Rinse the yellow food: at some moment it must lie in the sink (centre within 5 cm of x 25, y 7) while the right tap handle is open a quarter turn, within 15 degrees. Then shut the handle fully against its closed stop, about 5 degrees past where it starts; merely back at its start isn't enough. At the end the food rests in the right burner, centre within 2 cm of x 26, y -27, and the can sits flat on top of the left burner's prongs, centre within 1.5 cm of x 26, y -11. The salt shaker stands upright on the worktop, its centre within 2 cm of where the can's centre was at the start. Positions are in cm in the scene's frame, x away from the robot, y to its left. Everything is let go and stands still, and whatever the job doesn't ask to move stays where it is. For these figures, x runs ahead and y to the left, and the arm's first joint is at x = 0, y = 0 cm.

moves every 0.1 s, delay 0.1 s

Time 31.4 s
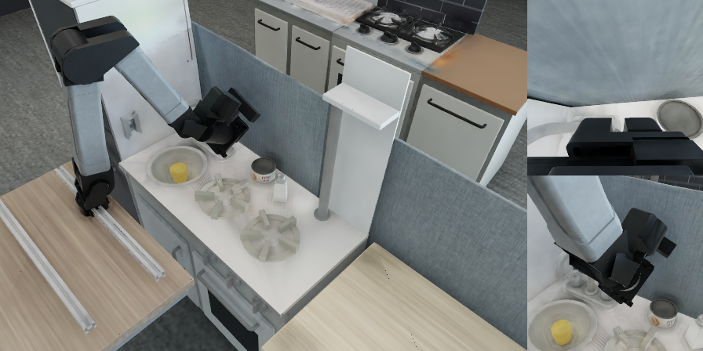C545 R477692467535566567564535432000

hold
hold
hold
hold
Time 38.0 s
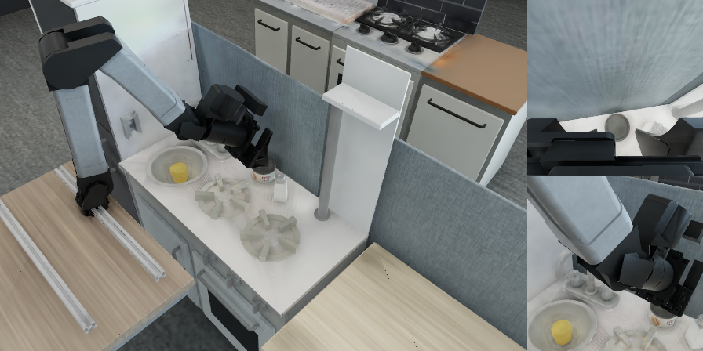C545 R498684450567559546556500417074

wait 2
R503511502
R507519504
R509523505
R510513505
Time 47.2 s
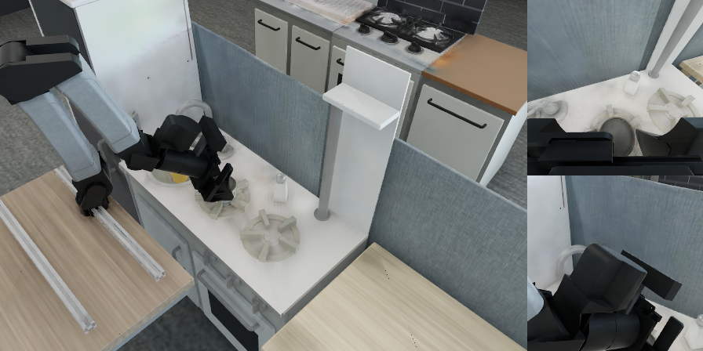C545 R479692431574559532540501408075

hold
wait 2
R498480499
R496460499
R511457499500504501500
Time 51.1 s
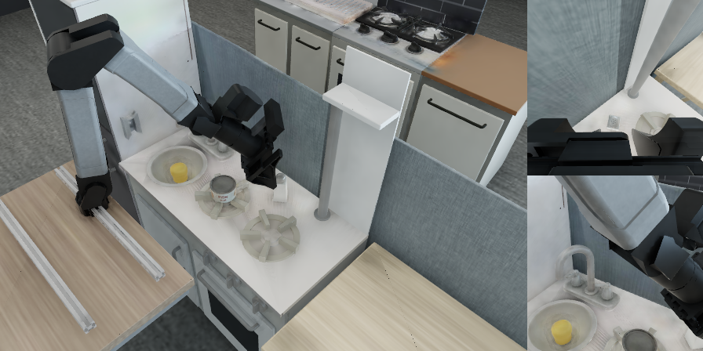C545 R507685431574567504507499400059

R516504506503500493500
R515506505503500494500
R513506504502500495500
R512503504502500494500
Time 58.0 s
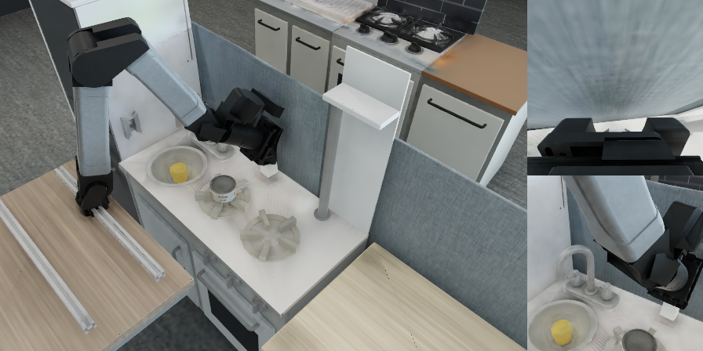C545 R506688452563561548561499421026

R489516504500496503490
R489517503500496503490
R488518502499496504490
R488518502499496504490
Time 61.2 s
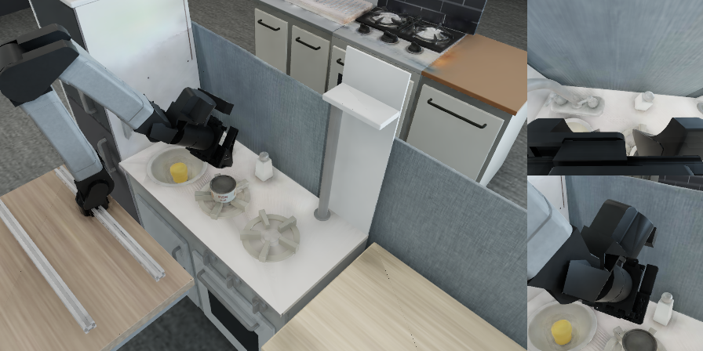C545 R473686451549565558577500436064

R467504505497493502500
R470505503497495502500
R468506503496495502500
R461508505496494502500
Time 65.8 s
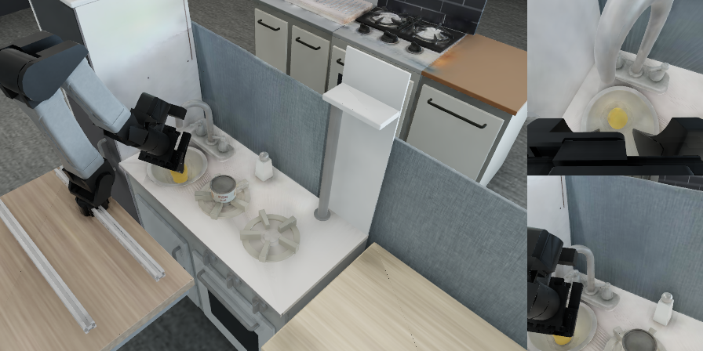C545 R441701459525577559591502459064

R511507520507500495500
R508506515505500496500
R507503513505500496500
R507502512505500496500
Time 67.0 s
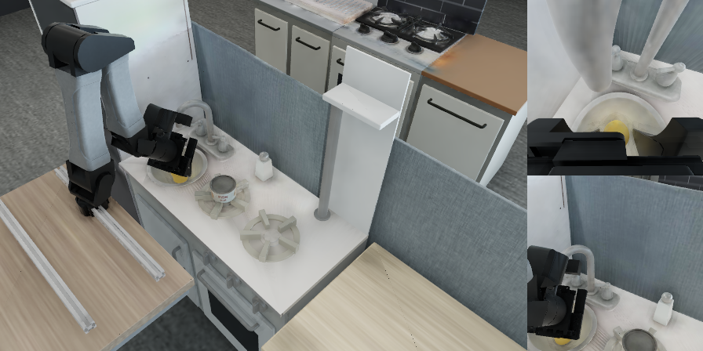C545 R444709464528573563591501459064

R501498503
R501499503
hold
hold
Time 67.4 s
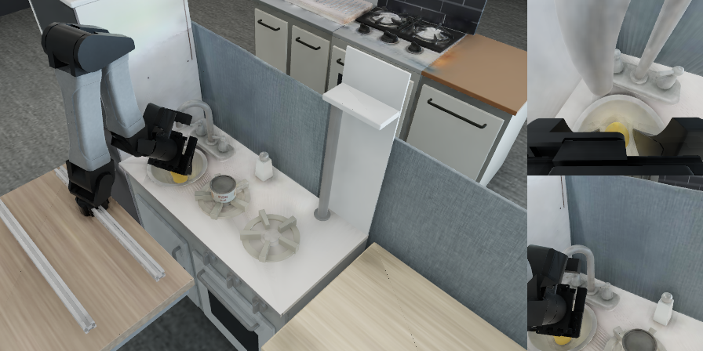C545 R444709465528572564591501459064

hold
hold
R501500499500501500464
R500500499500501500464
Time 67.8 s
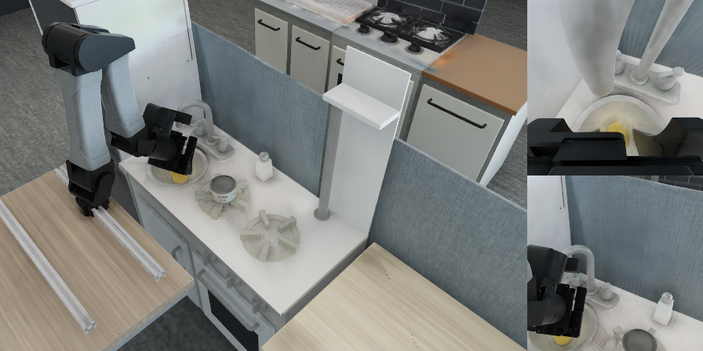C545 R444709465528572564591500459057

R500500500500501500478
R500500500500500500486
R500500500500500500486
R500500500500500500486
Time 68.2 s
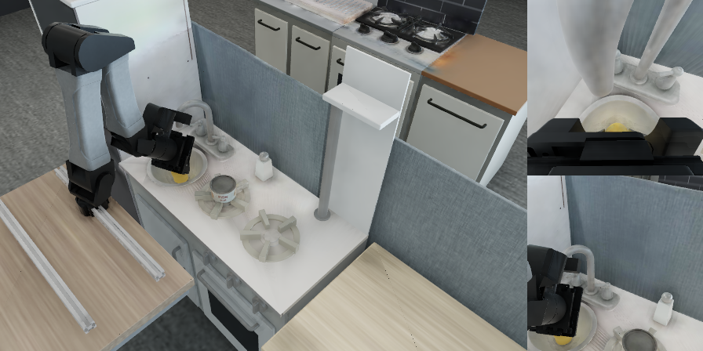C545 R444709465529572563591500459043

R497479495
R495458491
R493440487
R489439481498500502490
R486473475491500506490
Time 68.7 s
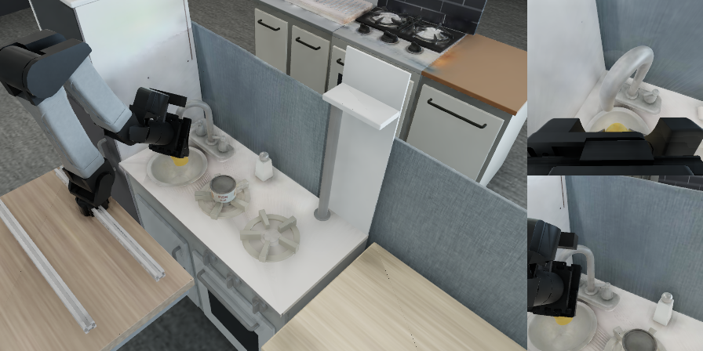C545 R446691467533563571591498459043

R484503472486500509490
R484523473484500510490
R487520478488500508490
R492511486493500505490
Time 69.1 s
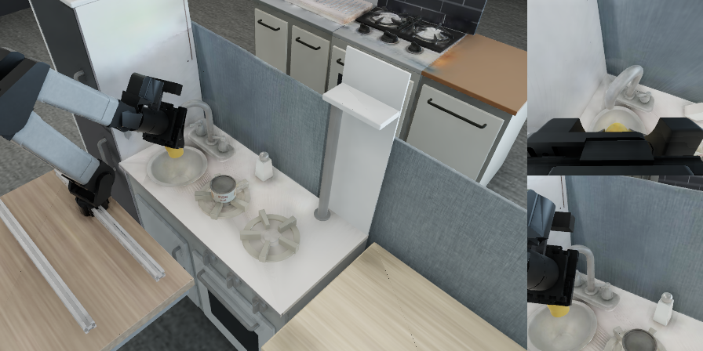C545 R444686464531567567591499459043

R495506491496500503490
R496504494497500502490
R498501497
hold
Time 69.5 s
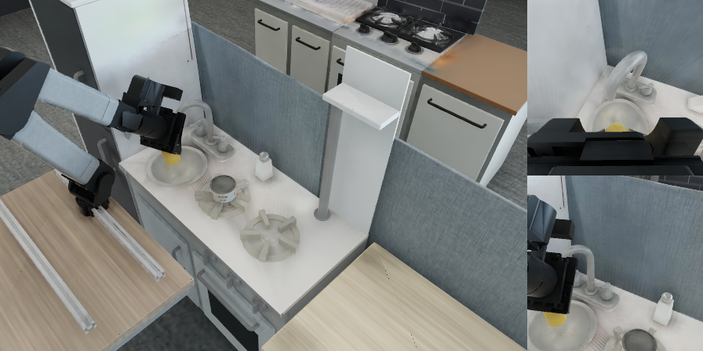C545 R442688461529572563591500459043

R500498501
R501497502
R501497503
R501497502
R501497502
R501498502
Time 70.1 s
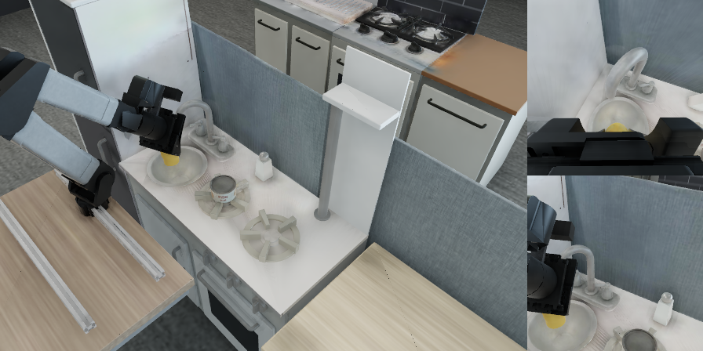C545 R442688460529572563591500459043

R501499502
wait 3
R513488489501507500490
R526477476501515499490
R534473468501519499490
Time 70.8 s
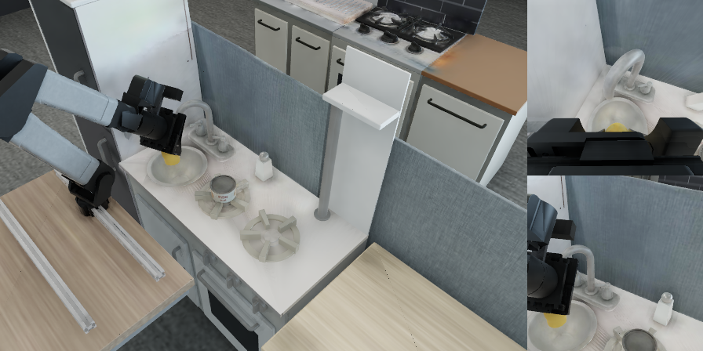C545 R445685458534571562588500453043

R531477466500518500490
R521489468497514503490
R517497466495513505490
R518497467496512504490
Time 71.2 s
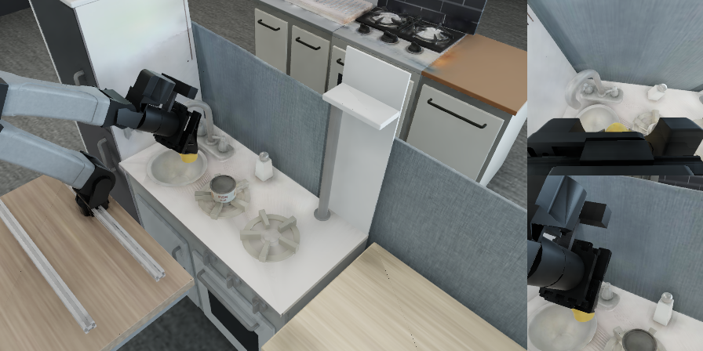C545 R457677449549568555575499434043

R519495470497511503490
R522494472498511502490
R524494472499511502490
R523496474499510502490
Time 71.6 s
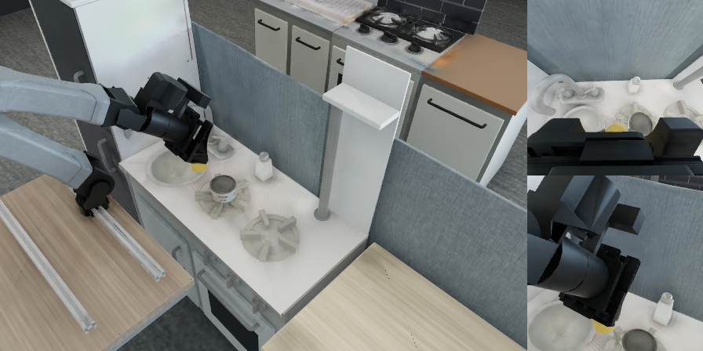C545 R465675440557569545563499423043

R524501473499510502490
R524503473499510502490
R526502474500510502490
R531499475500510499490
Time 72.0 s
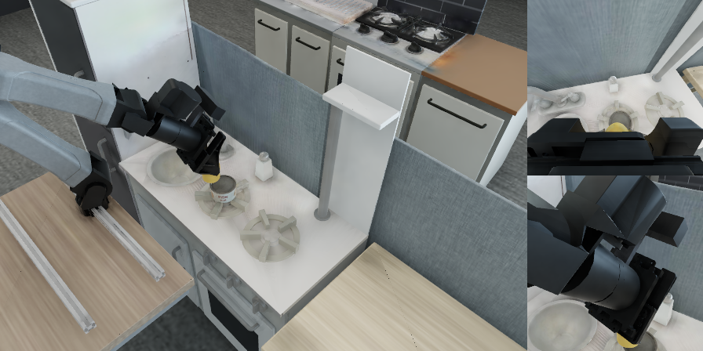C545 R473675430562571534549499413043

R536497476501510497490
R538497476501511496490
R540499475501511496490
R541500474501511496490
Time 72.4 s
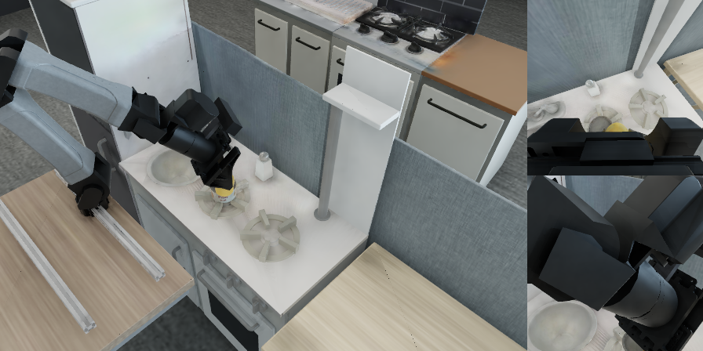C545 R483677420565572523534500406043

R542501472501512496490
R531499481501508495490
R531502482501507495490
R531506480500507496490
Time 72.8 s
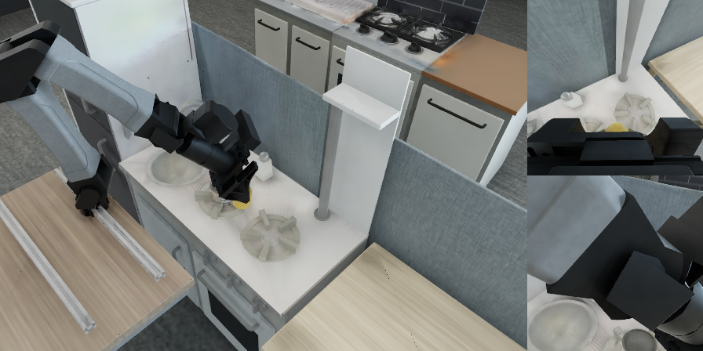C545 R491678413568571517525500403043

R534509476500509497490
R528507480500507497490
R525505485500505496490
R522505486500503496490
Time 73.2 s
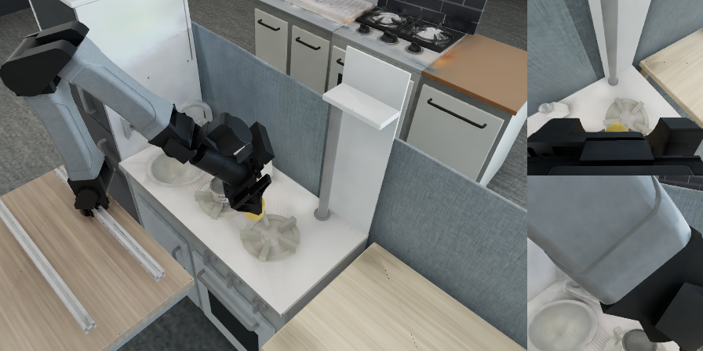C545 R499682407570571512517500401043

R520508487500503497490
R517508488500502498490
R515506490
R514504491500501497490
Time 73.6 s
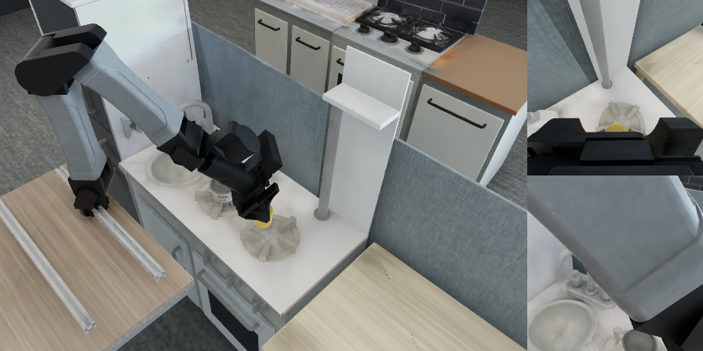C545 R503684404570571510514500401043

R514504492
R513505493
R512506494
R510505495500500498490
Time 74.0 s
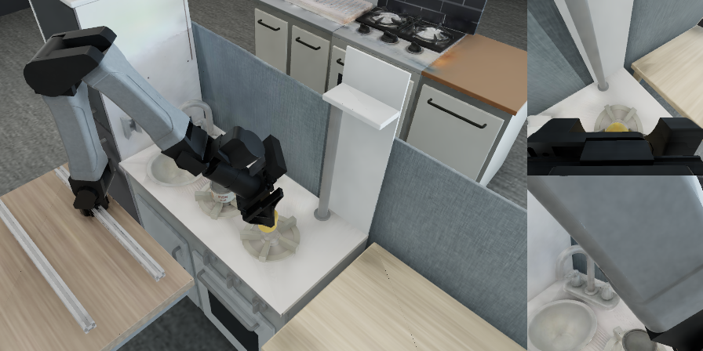C545 R505686402571570508512500401043

R508503496
R507502497
R505502497
R505502498
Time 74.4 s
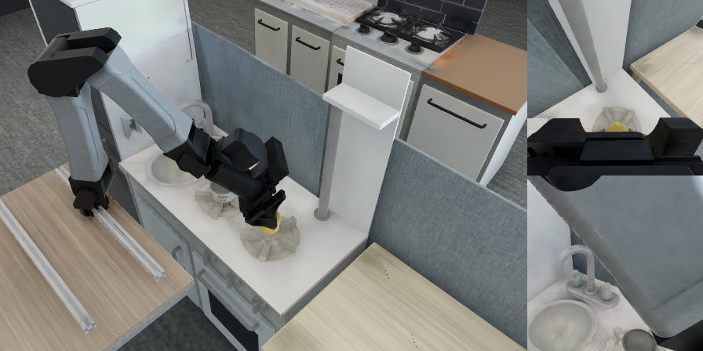C545 R506686402572569508512499401043

R504502498
R504503498
R503502498
R503501499
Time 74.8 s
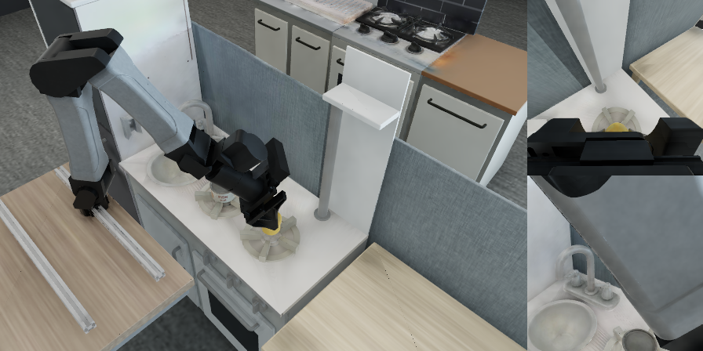C545 R507686401572569508511499401043

R502499500
R502499501
hold
hold
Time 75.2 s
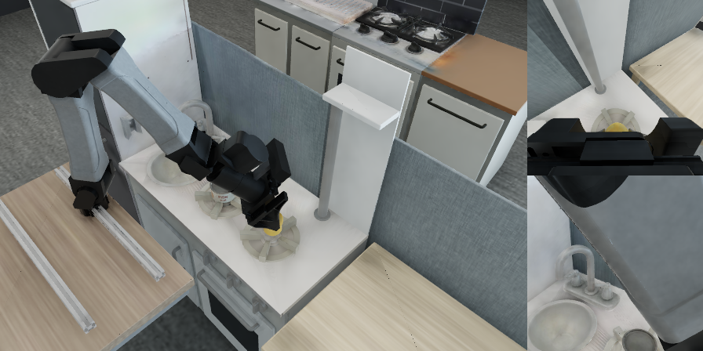C545 R508686401573568508512499401043

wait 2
R499506500500500502490
R499510500
R498512500500500503490
R498511500
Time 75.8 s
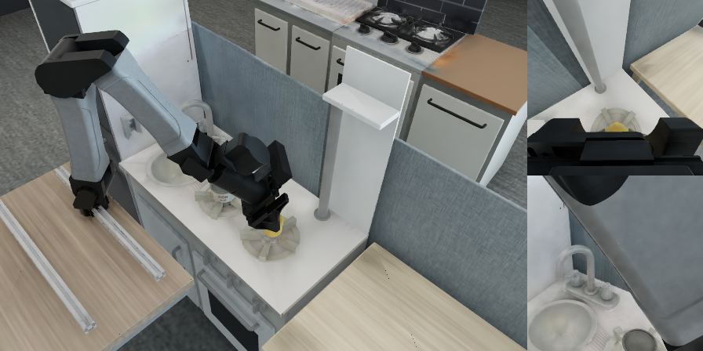C545 R508689401571570509512500401043

R499509500500500502490
R500509500
R499510500500500502490
R500507500
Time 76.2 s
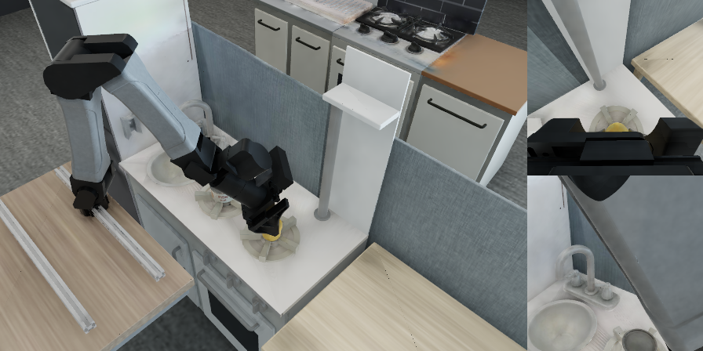C545 R507692401569572509513500401043

R500503500
hold
hold
hold
R500500500500500500532
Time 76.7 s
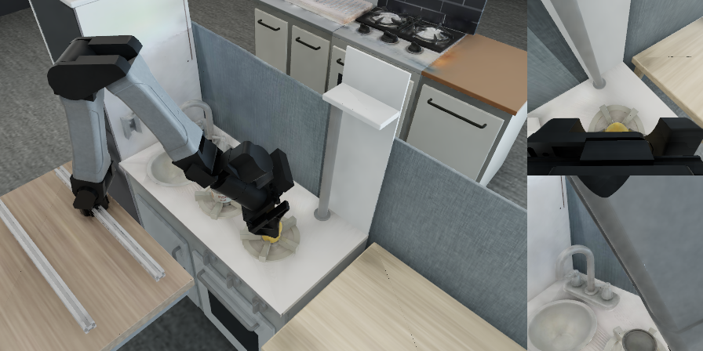C545 R507693401569572509513500401043

R500500500500500500531
R500500500500500500526
hold
hold
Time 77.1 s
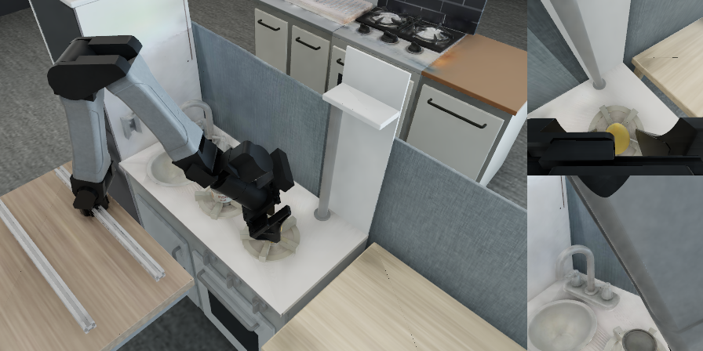C545 R507693401569572509513500401075

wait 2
R485483500500499501500
R471466500500498502500
R453452502499496503500
R440449504499494505500
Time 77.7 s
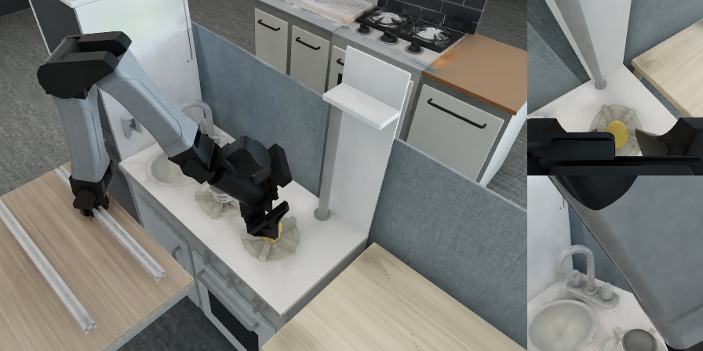C545 R506686401571570509514499401074

R425463509499492511500
R414479511500491518500
R427501510500493519500
R446514507501495518500
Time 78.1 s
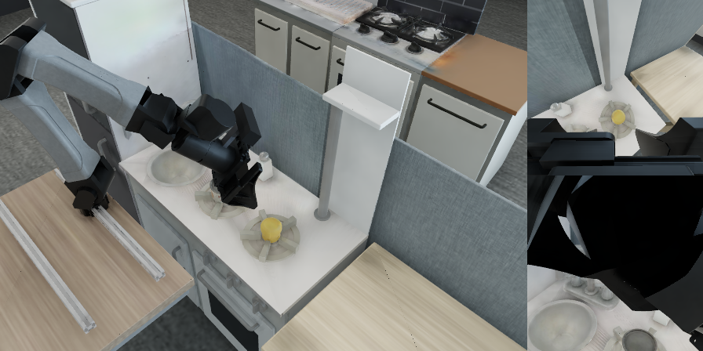C545 R493665402573567512520496402074

R464521505501498515500
R473519503501499512500
R480515502501500509500
R482513502501500507500
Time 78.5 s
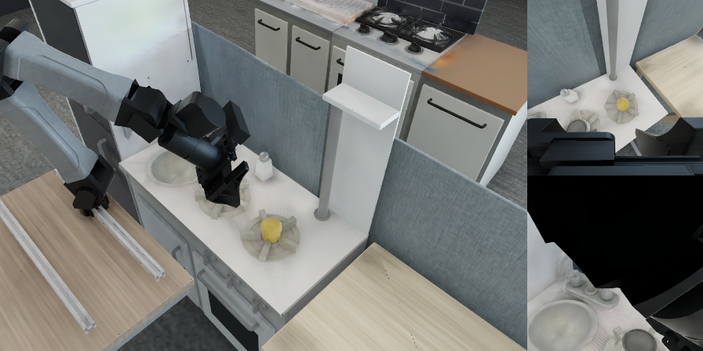C545 R485667403567573514523498403074

R485511502501500506500
R489508501501500504500
R495502500
R500498500
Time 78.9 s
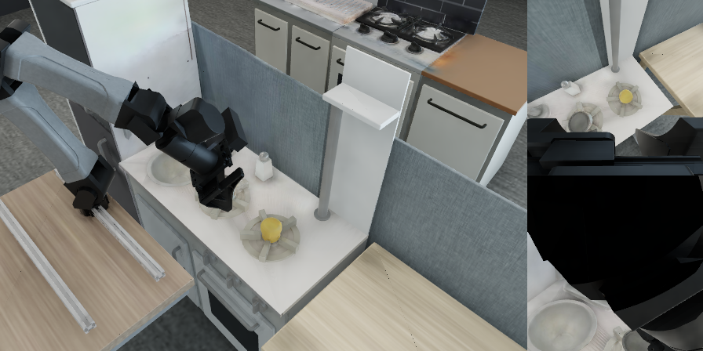C545 R481670404561577515523501403074

R502497500
R502497500
R502498500
R502499500
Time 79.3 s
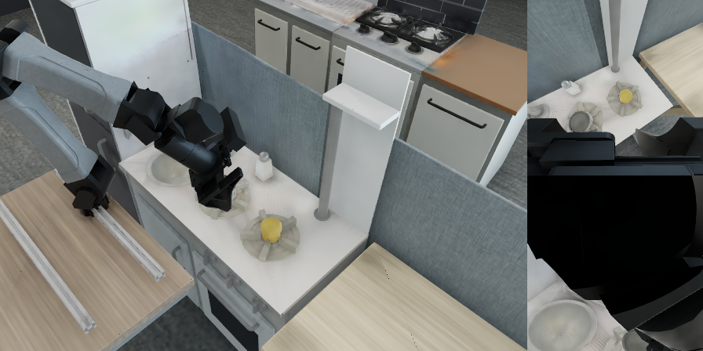C545 R481670404562577515523501403074

hold
hold
hold
hold
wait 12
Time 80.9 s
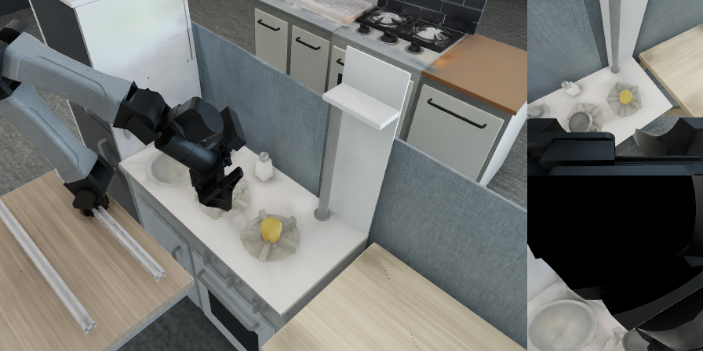C545 R481669403562577515523501403074

hold
hold
hold
hold
